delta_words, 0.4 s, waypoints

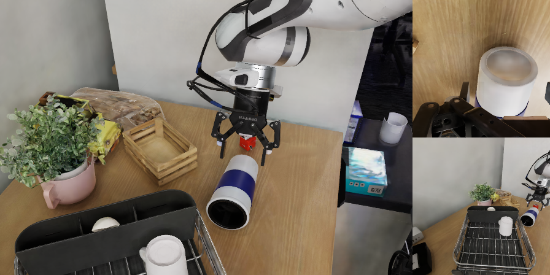R 80 674 715, -13 87 -48, 96 0 -26, 88. Camera 736, 0 64 76, 100 0 0

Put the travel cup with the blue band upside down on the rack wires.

R left 4 down 35 near 18 cw 1 tipleft 1
